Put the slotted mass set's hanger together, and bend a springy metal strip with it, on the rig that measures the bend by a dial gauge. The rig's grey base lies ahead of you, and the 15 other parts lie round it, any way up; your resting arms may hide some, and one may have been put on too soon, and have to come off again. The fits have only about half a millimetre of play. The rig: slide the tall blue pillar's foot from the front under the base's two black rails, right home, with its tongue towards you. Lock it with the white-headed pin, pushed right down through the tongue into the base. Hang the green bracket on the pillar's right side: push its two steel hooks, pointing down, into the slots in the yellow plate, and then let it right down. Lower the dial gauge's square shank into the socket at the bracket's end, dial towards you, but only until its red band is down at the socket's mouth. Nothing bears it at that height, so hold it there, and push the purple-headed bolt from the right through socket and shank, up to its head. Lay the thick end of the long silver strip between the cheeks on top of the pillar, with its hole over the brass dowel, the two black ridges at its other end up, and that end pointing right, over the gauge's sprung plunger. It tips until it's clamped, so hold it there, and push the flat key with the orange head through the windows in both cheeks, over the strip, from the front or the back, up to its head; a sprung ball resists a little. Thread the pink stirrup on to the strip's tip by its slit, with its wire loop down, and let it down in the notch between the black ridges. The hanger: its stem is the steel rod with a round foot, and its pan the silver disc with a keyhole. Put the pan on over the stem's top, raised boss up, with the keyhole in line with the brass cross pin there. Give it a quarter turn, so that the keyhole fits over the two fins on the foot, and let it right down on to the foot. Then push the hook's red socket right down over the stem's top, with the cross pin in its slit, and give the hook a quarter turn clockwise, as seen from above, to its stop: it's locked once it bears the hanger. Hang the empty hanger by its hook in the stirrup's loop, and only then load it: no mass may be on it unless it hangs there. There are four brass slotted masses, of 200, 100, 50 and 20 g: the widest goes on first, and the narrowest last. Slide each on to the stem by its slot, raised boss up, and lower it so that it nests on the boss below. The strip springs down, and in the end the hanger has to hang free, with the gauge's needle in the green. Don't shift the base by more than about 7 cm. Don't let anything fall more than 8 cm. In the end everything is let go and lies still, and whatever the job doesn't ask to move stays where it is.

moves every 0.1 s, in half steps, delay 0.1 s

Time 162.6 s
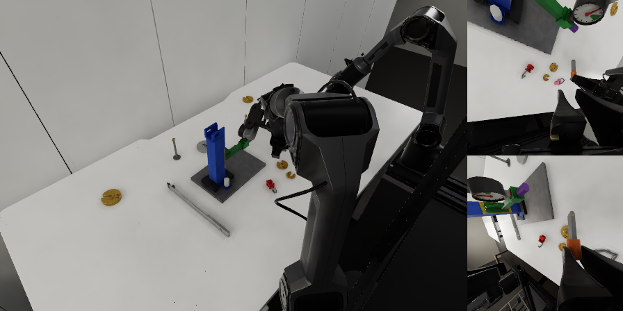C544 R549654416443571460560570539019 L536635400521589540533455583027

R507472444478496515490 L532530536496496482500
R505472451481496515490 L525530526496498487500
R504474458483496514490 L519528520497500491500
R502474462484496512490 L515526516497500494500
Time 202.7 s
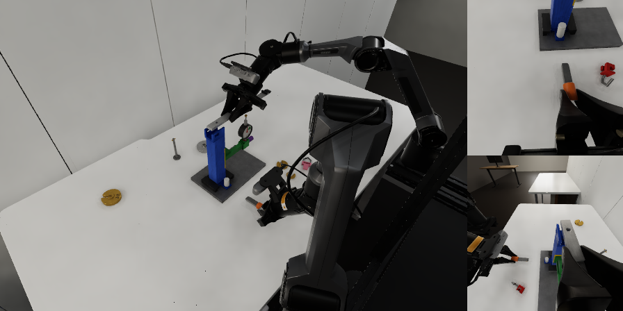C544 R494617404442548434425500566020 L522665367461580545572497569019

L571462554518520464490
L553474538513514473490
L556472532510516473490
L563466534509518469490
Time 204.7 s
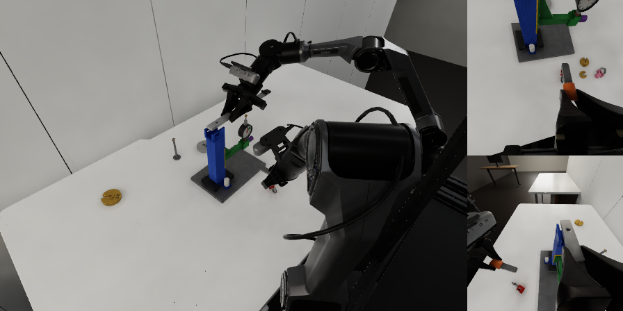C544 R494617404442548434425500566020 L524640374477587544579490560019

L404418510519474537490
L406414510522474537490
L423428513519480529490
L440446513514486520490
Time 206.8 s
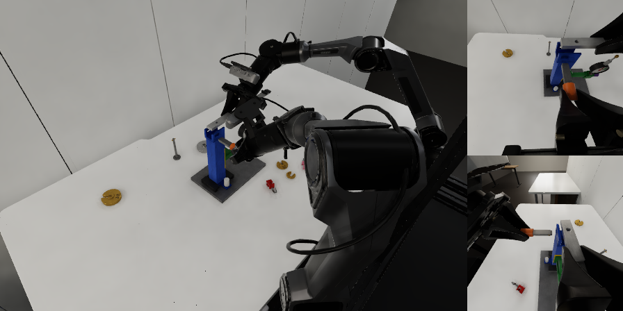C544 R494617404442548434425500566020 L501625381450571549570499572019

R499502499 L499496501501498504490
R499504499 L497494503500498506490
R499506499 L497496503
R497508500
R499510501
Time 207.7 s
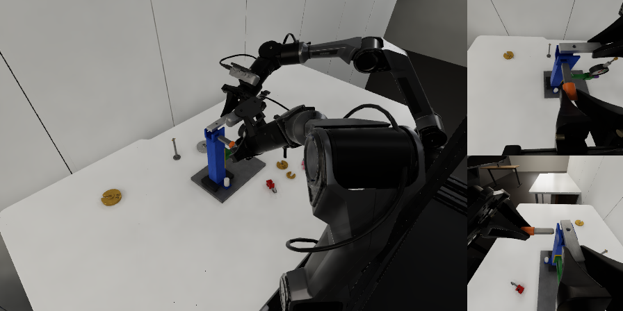C544 R494618404442548434424500566020 L501624381448570549569501572019

R499520501
R500522503
R500524503
R500520503
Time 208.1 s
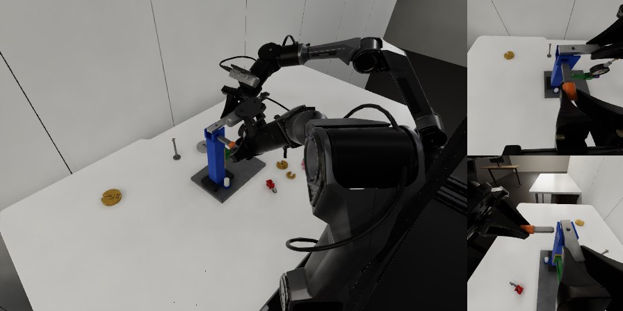C544 R494620404442547434424499565020 L501624381448570549569501572019

R500516503
R501512501
R501512501
R501512501
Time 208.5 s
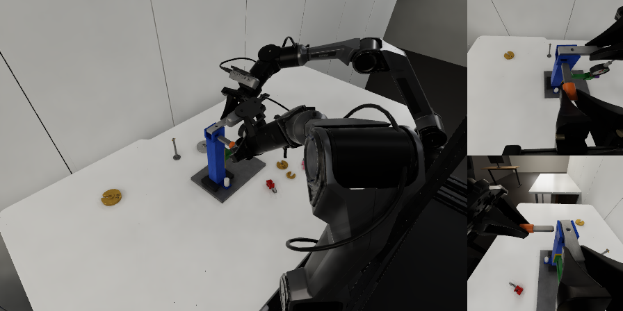C544 R493621404442547434425500566020 L501624381448570549569501572019

R501510501
R500504500
hold
hold
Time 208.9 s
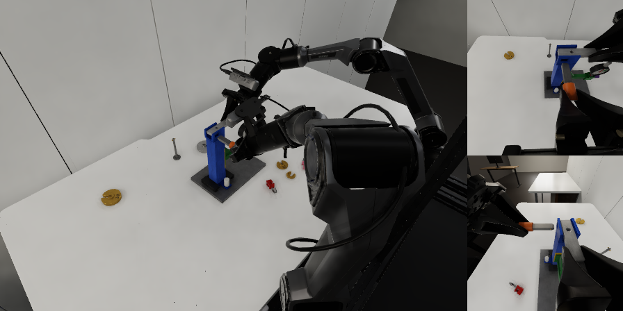C544 R494622404442548434425500566020 L501624381448570549569501572019

R499506501
R499512501
R499510501
R499514499
R499514499
R499512499
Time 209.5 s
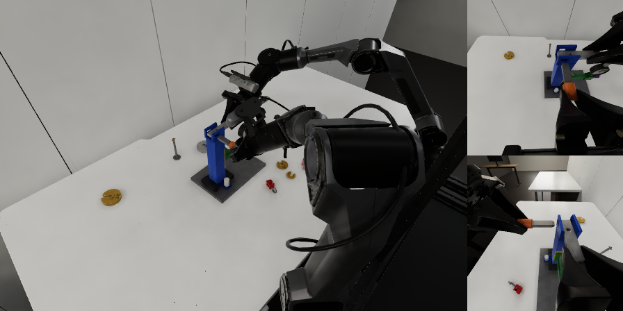C544 R494624404442548434425500566020 L501624381448570549569501572019

R499510499
R499508499
R499508499
R499508499
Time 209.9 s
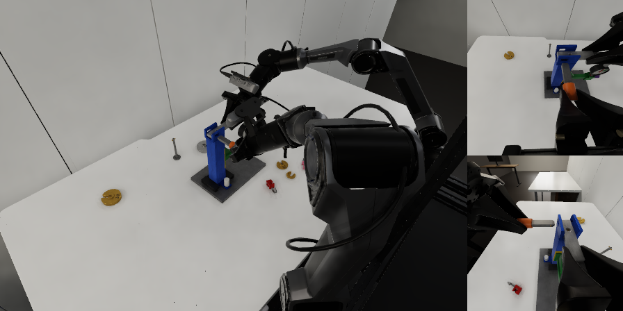C544 R494624404442548434425499566020 L501624381448570549569501572019

R500506500
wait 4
R500500497 L494498503
R501496496 L489496505
R501496496 L490496504
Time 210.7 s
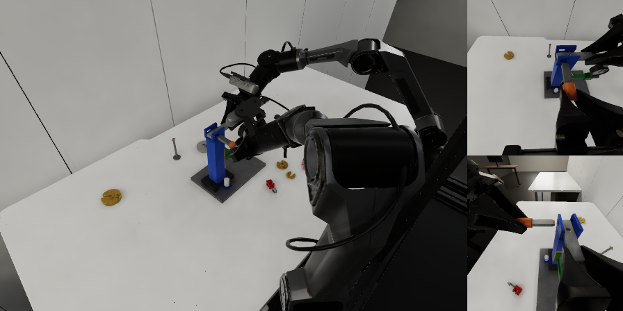C544 R493624404442548434425500566020 L501623382448570549569501572019

R501496499 L493500504
R501496499 L496502501
R501496499 L496502501
L494502503
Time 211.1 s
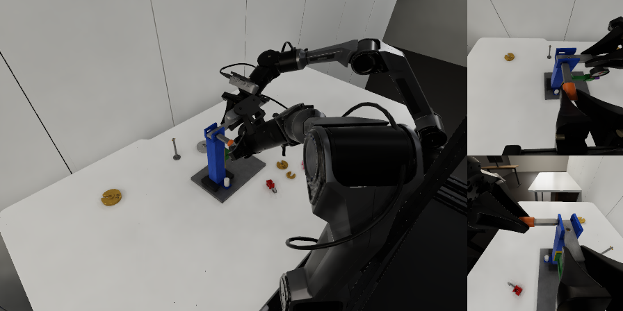C544 R493624404442547434425500566020 L500623382447570549569502572019

R501496499 L496502504
L496502504
L496502504
L494502503
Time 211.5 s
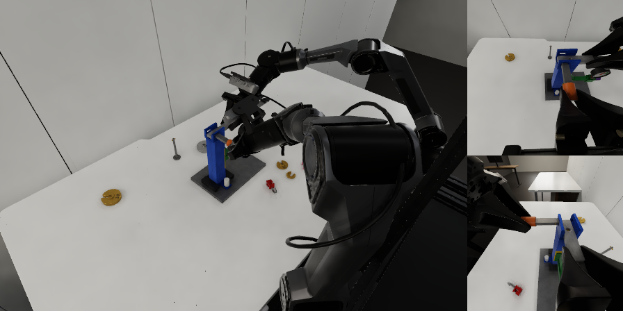C544 R493624404442547434425500566020 L499623382447570548569502572019

L496502504
L497502503
L496502504
L494500506
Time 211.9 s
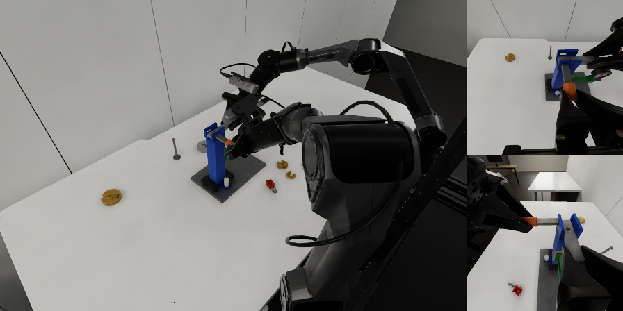C544 R493624404442548434425500566020 L499623383447570548569502572019

L493500507
L491500505
L493500504
L494500503
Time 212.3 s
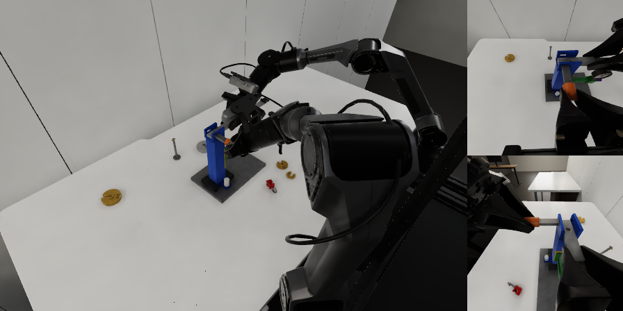C544 R493624404442548434425500566020 L498624383447570548569503572019

L497500503
L497500503
hold
hold
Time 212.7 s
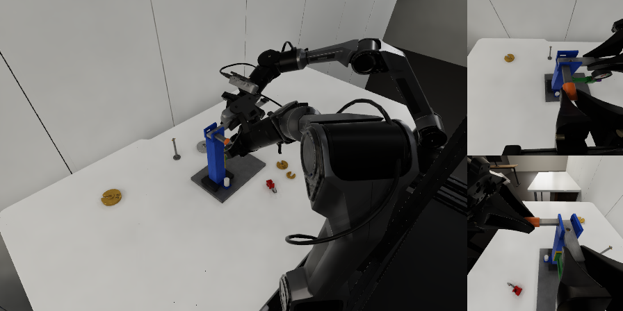C544 R493624404441548435425500567020 L498624384448570549569502572019

hold
hold
hold
L494500506
L488500511
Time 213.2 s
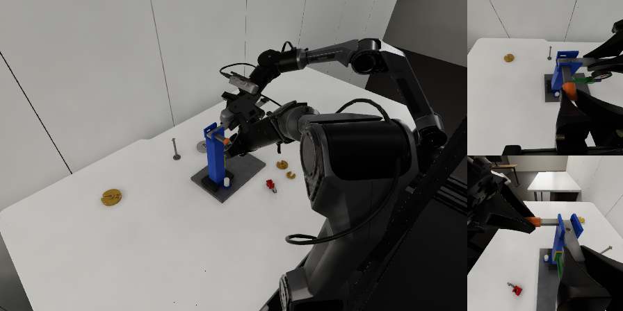C544 R493624404441548435425500567020 L497624384448570549569501572019

L490500510
L490502510
L490502510
L491500508
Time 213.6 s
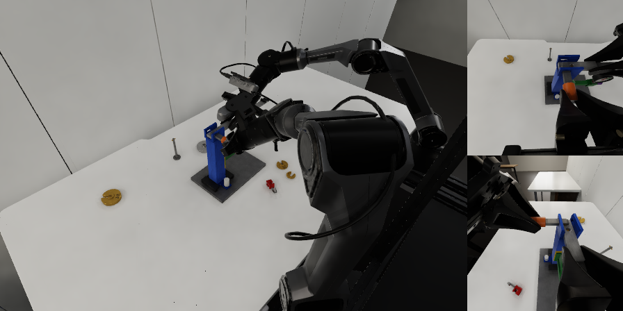C544 R493624404442548434425500566020 L495624386448570549569501572019

L490500510
L490502510
L490502510
L494502506
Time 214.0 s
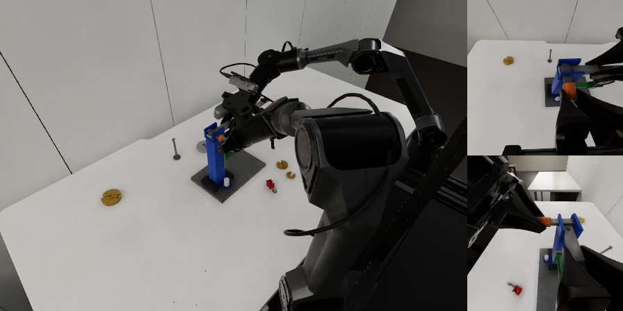C544 R493624404442548434425500566020 L494624388448570549569502572019

hold
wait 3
R501500499 L496502504
R504500496 L491502508
R506500494 L488502511
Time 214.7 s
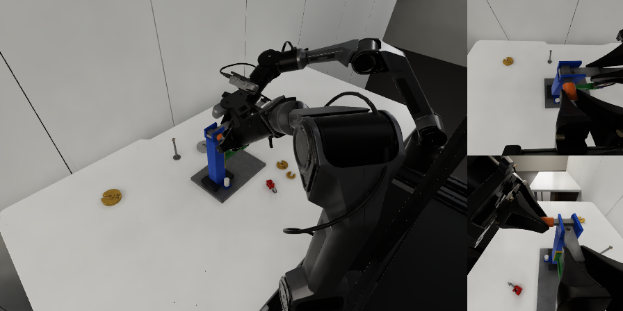C544 R493624404442548435425500567020 L493623388448570549569501572019

R507500493 L484500512
R509500492 L484502512
R510502490501500501490 L486500511
R510502490 L490500510
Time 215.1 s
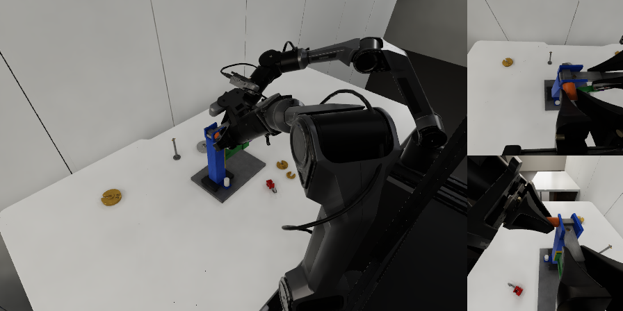C544 R494624404440548436427500568020 L491623390448570549569501572019

R509502492 L490502507
R509502489 L490502507
R509502489500494500490 L491502508
R509500492 L490502507
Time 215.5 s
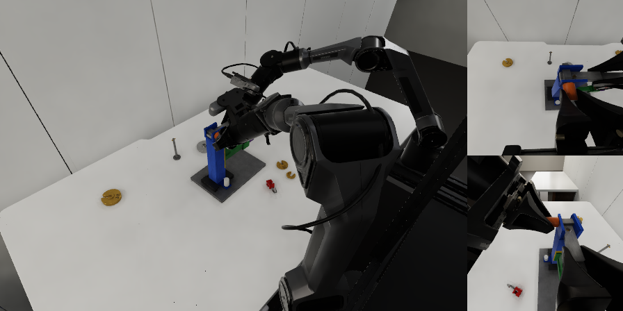C544 R494624404439548437428499569020 L491623390448571548570502572019

R507500490 L491502508
R507502490 L491502508
R507502490 L490502507
R509500492 L490502507
R509502492 L491502508
R507502490 L491502508
R507500490 L490502507
R509502492 L490502507
R509502492 L491502508
R504500496500498500504 L496500504501500501504
R500500500500500500500 L499500501
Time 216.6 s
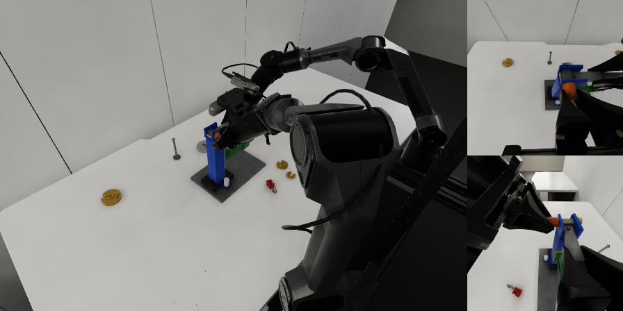C544 R494624404439548437428499569020 L491623390448571548570502572019

R500500500500500500508 L499500501500500500508
R501498501 L500500500
R501498501500500500514 L500498500500500500514
hold
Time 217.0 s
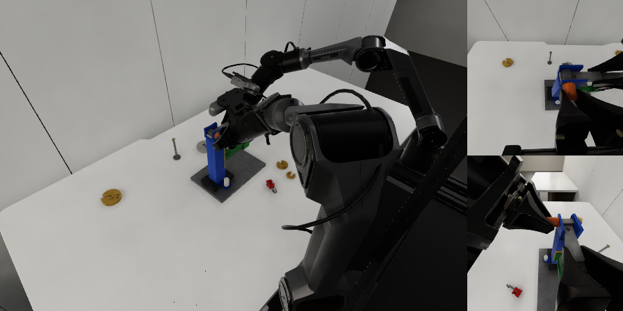C544 R494624404440548436427499568025 L491623390448571548569501572025

R500498506500502500496 L501498499500500500496
R493498510500506500490 L501498499500500500489
R494498511 L501498499
R498498507 L503498497
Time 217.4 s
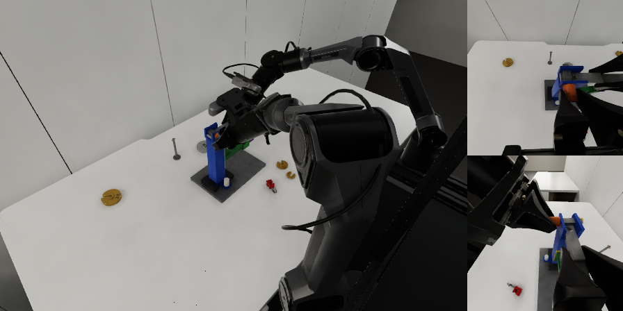C544 R494624404440548436427498568024 L491623390448571548569501572021

R498498507499502499506 L504498499500500500507
R498498507499502499506 L504498499500500500507
R504492516 L509490492
R508488523 L514484486
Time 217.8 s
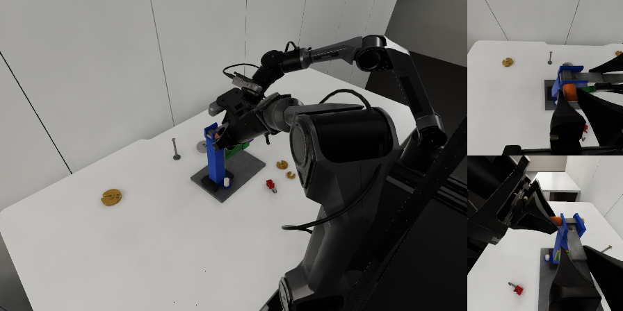C544 R495624403440548435426498567029 L491623390448571548569501572028

R512486524 L519482485
R508490520 L514486486
R507492519 L513490485
R505494520 L513490485
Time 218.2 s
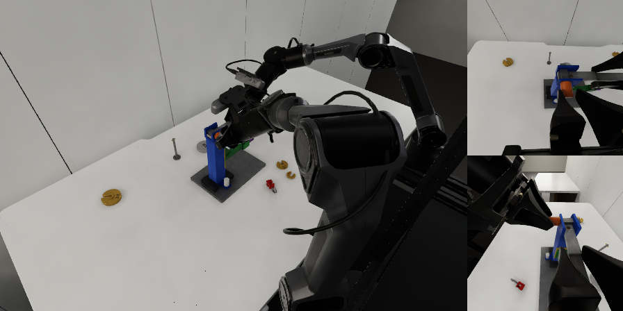C544 R497622406440547435426499567029 L493621389448570549569500572028

R505494520 L513488485
R507494521 L513486485
R504494524503506500500 L513486485
R500496523503506500500 L510490487
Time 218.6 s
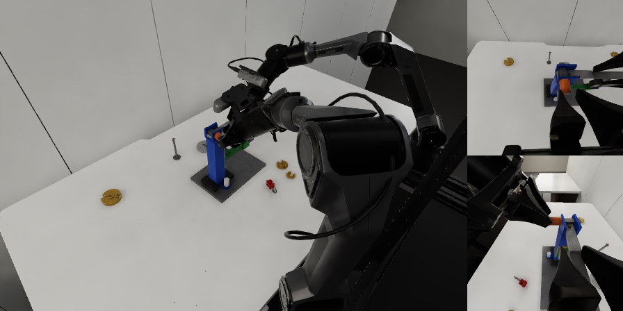C544 R499621406441547434425499566029 L495619387448570549569500572028

R495498518501506501500 L507496490
R495500515501506501500 L506498492
R494500514501506501500 L504498493
R491500514500508500500 L504498493
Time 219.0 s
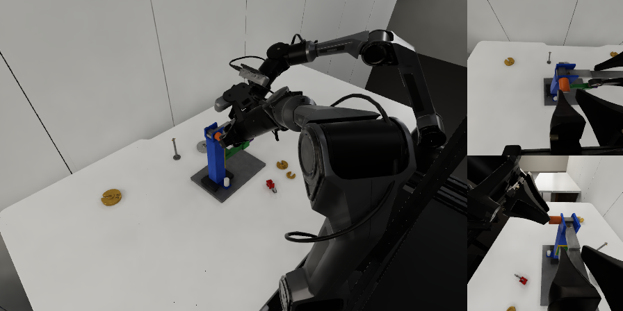C544 R500621407442548434425499566029 L495618387448570549569500572028

R490500515500508500500 L504498493
R491500514501506501500 L503500494
R491498511 L503500497
R493498507
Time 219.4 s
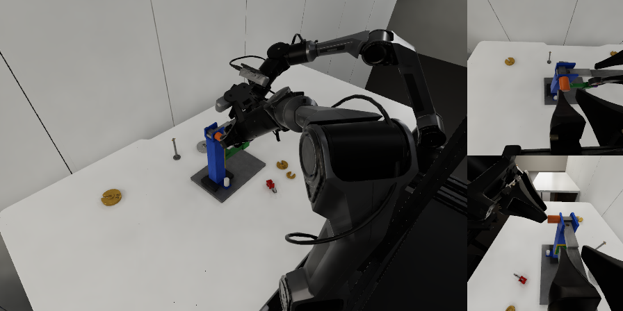C544 R500621408440548436426499567029 L495618386448570549569501572028

R496498504
R497498503
hold
hold
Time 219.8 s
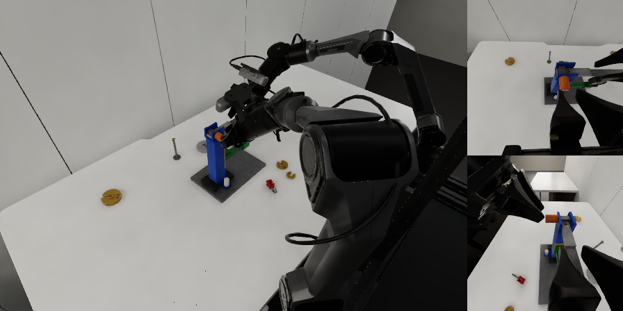C544 R499621409440548436427498568029 L495618386448570549569501572028

R512488513 L499494479499504499500
R525480526 L499488459
R546472516504498493507 L500480436497506497500
R564472497507494485507 L497476425499504496500
R570478483509492480500 L497476425499504496500
